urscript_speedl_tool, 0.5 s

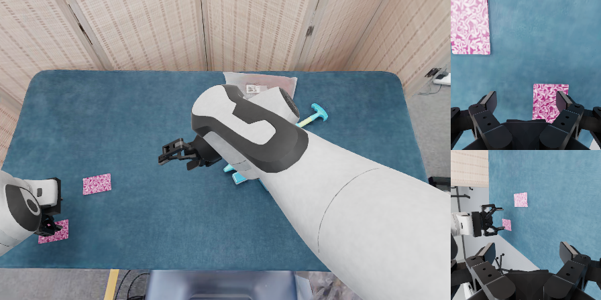R -128 648 241, -75 65 -13, 64 76 11, 85. L -502 821 149, 0 100 -1, 23 -1 -97, 79. Camera 864, -1 92 39, 100 1 0

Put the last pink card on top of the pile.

speedl(in_tool([0.001, -0.002, 0.000, 0.00, 0.00, 0.00]), a=5) # right
rq_move(0) # right
speedl(in_tool([-0.044, 0.047, 0.021, 0.00, -0.01, 0.00]), a=5) # left
rq_move(17) # left
